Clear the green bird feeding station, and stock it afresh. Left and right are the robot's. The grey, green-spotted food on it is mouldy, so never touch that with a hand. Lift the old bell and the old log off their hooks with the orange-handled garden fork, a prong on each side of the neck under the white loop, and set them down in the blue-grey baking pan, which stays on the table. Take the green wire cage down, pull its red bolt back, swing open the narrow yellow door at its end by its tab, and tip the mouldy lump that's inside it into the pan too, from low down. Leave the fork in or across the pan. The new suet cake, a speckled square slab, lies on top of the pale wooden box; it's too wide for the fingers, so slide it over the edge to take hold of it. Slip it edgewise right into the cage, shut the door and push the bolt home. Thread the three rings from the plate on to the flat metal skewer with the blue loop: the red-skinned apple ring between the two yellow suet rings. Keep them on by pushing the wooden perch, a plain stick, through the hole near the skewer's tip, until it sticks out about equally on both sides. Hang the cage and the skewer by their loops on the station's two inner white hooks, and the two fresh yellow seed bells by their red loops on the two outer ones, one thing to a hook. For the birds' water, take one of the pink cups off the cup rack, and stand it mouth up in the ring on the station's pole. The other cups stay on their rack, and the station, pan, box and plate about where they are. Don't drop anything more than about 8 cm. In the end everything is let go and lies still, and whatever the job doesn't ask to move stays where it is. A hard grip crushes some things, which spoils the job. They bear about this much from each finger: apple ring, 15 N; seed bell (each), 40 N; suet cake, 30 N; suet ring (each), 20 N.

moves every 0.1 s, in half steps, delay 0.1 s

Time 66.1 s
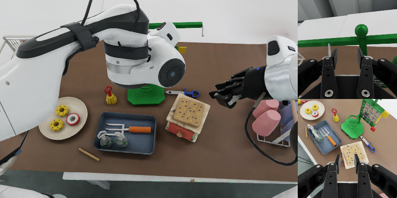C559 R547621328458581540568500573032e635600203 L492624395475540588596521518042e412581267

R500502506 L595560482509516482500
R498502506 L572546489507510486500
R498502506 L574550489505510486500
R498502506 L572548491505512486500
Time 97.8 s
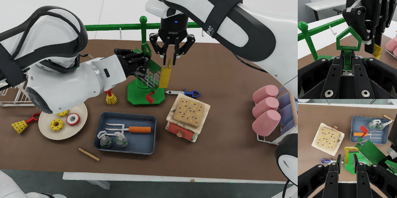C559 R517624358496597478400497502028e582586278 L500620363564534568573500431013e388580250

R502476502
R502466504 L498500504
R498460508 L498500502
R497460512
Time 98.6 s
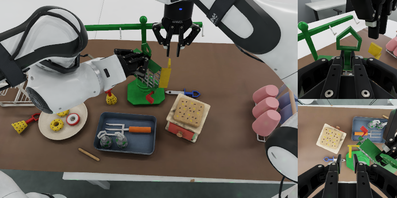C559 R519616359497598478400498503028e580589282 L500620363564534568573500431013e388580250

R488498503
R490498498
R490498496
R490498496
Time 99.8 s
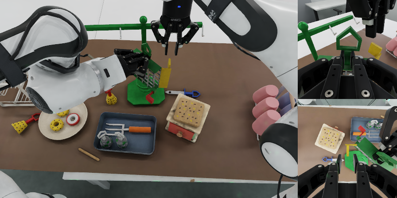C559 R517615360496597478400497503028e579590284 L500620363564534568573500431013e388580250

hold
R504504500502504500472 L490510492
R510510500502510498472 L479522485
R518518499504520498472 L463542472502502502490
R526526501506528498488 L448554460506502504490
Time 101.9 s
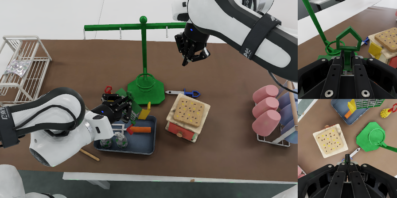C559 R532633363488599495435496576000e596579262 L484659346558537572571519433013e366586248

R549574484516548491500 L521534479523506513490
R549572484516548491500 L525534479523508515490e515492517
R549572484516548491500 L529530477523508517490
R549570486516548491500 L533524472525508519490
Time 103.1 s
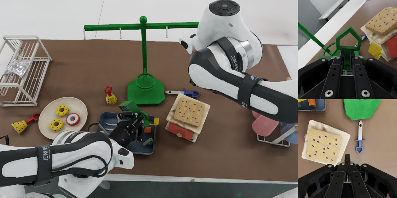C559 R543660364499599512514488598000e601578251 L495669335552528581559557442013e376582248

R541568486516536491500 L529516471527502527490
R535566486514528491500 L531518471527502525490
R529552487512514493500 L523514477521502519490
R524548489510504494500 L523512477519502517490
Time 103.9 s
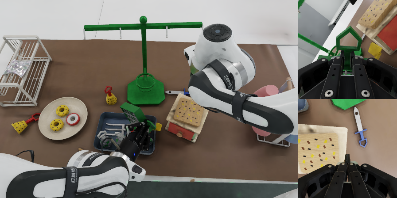C559 R548673363505599516539484591000e601578251 L500675329547522586547576455013e387580250

R514530493508492494500 L521502483513502511490
R512528495508492494500 L523500483515502511490
R512526495508492494500 L525500481515502511490
R512524495508492494500 L527502481515502511490
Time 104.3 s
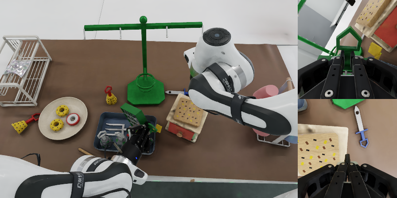C559 R548675362505599516539483591000e600578251 L500676328546520587543580459013e390580251

R512520495508492492500 L527502483513502511490
R512518495508492492500 L525500487510502510490
R512516495508492494500 L522496489506502506490
R512516495508492494500 L520492491506502504490e514500497
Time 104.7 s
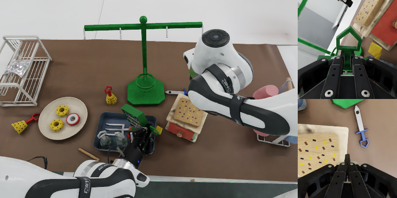C559 R548676362506598516538483591000e600578251 L502678326545518587539584462013e393580252

R512514493506494496500 L518488491
R510508492504496496500 L516486493
R506500494 L514488497
R504492496 L510490502
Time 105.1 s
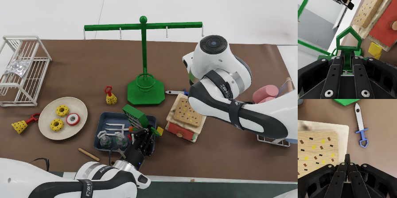C559 R549679362508598519535480591000e600578251 L503678325546517587539585463013e394580251

R502490496 L508494502
R502492498 L504498502
R502496498
hold
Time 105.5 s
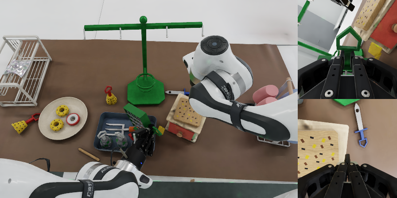C559 R549678362508598520535479591000e601578250 L504677325546516587538585464013e395580251

hold
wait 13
L498492502498500498490
L494482504496500496490
L490462508490500490490
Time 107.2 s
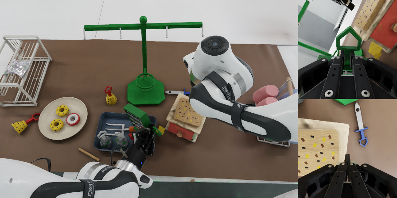C559 R549678362508598520535479591000e601578250 L504677326546517587538585464013e395580251

L485444513485500487490
L475426519481500483490
L469412521479500479490
L461404524475502475490
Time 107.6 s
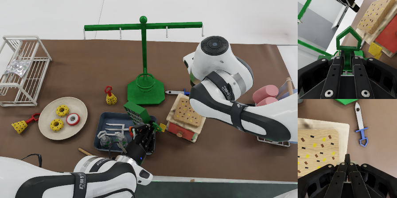C559 R549678362508598519535479591000e601578250 L504671328546520587543580459013e389580249

L455402526473502473490
L463428518481502479490
L459430522479502477490
L459436524475504475490
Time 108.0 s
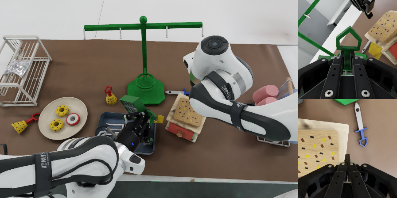C559 R549678362508598519535479591000e601578250 L500658332548524584553569450013e376583244

L463450522475504479490
L459442528473504473490
L455436532471504469490e449526476
L463450524477504475490e461520480
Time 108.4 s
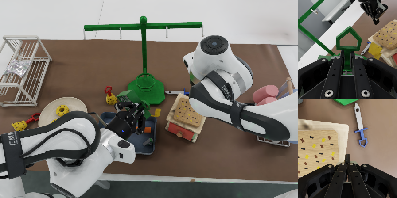C559 R549678362508598519535479591000e600578250 L495650336551529581560555442013e368586242

L459448528475502473490
L459450528473502471490
L465456524475502471490
L467464522477502475490
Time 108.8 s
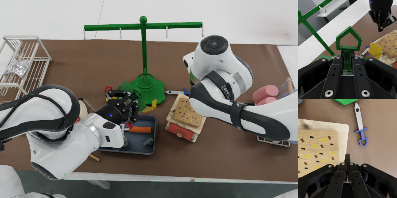C559 R549678362508598519535479591000e600578250 L490642342555532577566540436013e364588240

L477476513481502479490
L484488509483502481490
L487492515479500475490
L489492523475500469490
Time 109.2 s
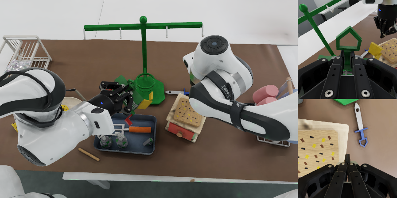C559 R549678362508598519535479591000e600578250 L486638346557533575570528434013e362589241

L491490530470500461490
L492490536468500459490
L494490538466500457490
L496490538466500457490
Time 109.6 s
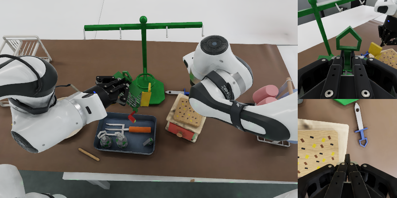C559 R549678362508598519535479591000e600578250 L484636352560533572576505435013e358590248

L496490538466500455490
L496490536466500455490
L496488536466500455490
L494486534466502455490
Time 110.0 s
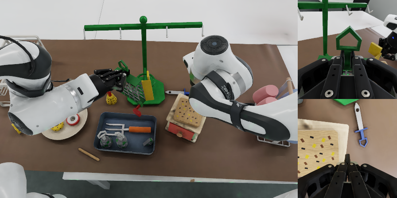C559 R549678362508598519535479591000e600578250 L482634360564532570577478440013e353592258

L493486532468502453490
L493486532468502453490e436562585
L493488530468502451490
L493488526466500451490
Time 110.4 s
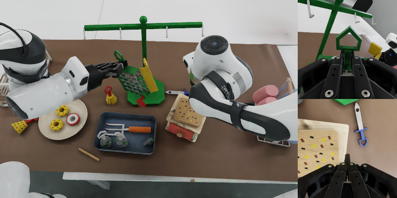C559 R549678362508598519535479591000e600578250 L480632367568530567572453448013e347597268

L491496514466500451490
L488502503468500451490
L485514485468500453490
L487522473470500455490
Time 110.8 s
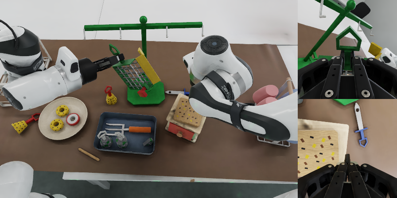C559 R549678362508598519535479591000e600578250 L477631372572526565561431460013e340605275

L490526464476502463490
L496528458480502467490
L500524456483504471490
L502522458485504475490
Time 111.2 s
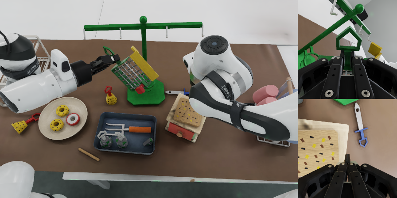C559 R549678362508598519535479591000e600578250 L473633372574522564550419471013e333615278

L504522460487504477490
L506520466489504480490e463578520
L506522466489504480490e465578520
L506522464489504478490
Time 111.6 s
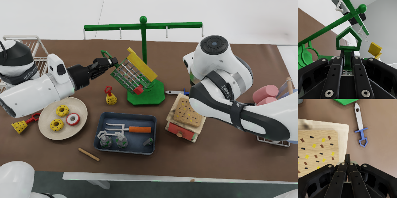C559 R549678362508598519535479591000e600578250 L471634370574520564544413476013e328622278

L508518466491504482490
L513514467495506486490
L515510471497506488490
L515512475500506492490
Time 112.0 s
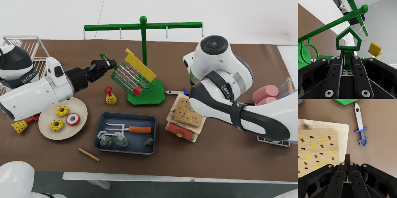C559 R549678362508598519535479591000e600578250 L470635369575519563540410480013e326627279

L517512475500506492490
L517514475500506492490
L515510479500504494490
L511504485500504494490
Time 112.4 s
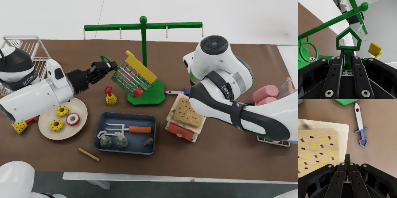C559 R549678362508598519535479591000e600578250 L471636367576518562538410480013e325629279

L504500492
L500498498
L496498502
L496500504
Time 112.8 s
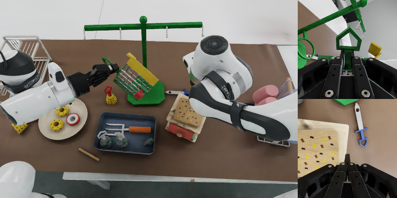C559 R549678362508598519535479591000e600578250 L472636365578516561534408480013e324633281

hold
L498502502
L498502502
hold
L498502502
L498502502
L498502502
R500504498 L498502502
R500510500 L498502502
R500520500 L498502502
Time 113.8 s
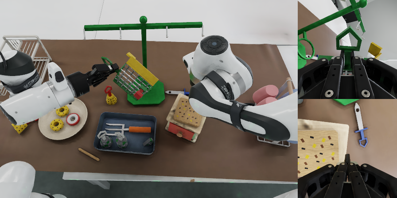C559 R549678362508598519535479591000e600578250 L472636365578516561535408480013e324633281

R498532500
R498544500
R496552502500498502500
R496550504
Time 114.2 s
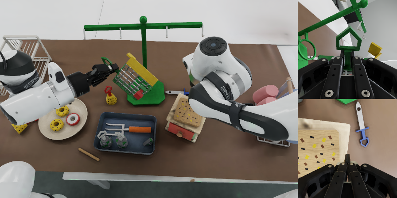C559 R549680361508598518535480591000e600578251 L472637365577517562536409479013e324632280

R496546506
R498538506
R500530506
R500522506
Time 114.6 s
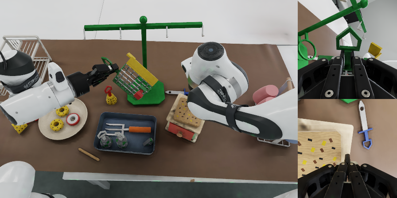C559 R549685361508598518534481592000e599578253 L472637365577517562536409479013e324632280

R500518506
R502516506
R502516506
R500516502
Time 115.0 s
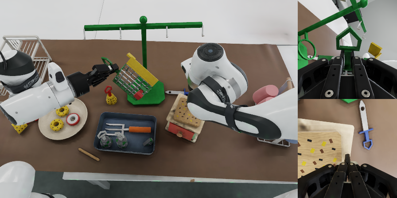C559 R548686361508598518534481592000e599578253 L472637365577517561536409479013e324632280

R500514498
R500510490
R497506482
R493506472
